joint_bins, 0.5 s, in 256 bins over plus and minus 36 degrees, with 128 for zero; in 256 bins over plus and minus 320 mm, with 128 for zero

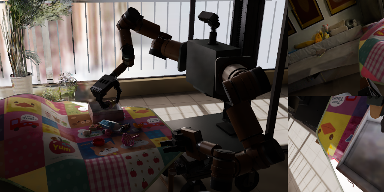R joints 25 70 -44 -95 32 49 123, 488 -231 99, -43 14 -89, -85 28 46, 23, tips -92 -68 154, -106 -122 136, -67 -119 132, -37 -90 42, -19 -109 35. L joints -68 -59 -157 89 -123 -121 -22, 429 512 100, 91 2 -40, 16 -94 31, 151, tips -94 46 167, -184 208 114, -159 232 111, -37 91 42, -19 109 34. Camera 942 1615 843, -32 -88 -34, -94 34 0

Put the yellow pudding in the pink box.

109 130 131 130 110 137 138 34 128 128 128 128 128 128 128 128 128 128 128 128 128 128 128 128 128 128 128 128 128 128 255 128 128 128 128 128 128 128 128 128 128 128 128 128 128 128
